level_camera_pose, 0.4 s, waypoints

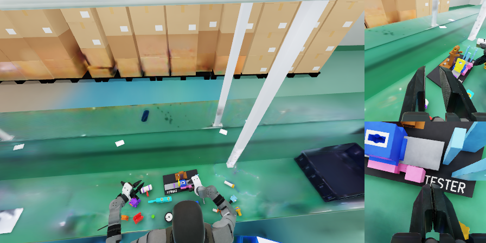R 68 1096 345, -28 86 42, 92 12 38, 0. L -252 895 313, 58 23 78, 80 0 -60, 17. Camera 1129, -1 75 66, 100 1 0
R517774336472586542592512538000 L437724328558523578580500440017

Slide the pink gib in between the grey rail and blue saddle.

R517776338471586542592512538000
